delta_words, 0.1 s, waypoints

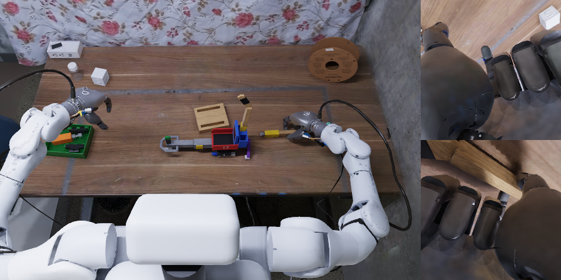R 303 1237 736, -24 97 1, 1 1 -100, 13, tips -49 -152 232, -48 -174 232, -23 -145 131, -4 -146 130, 13 -153 123. L -359 1024 667, 0 100 0, -1 0 100, 56, tips -67 140 220, -67 206 219, -29 158 121, -10 158 117, 5 162 110. Camera 1252, 0 87 50, 100 0 0

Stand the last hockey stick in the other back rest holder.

R right 2 up 26 away 4 tipaway 1 tipleft 1 close 13m500500500l500500500 L left 1 up 1 near 1 tipaway 0 open 3t500501500i501499500r500500500
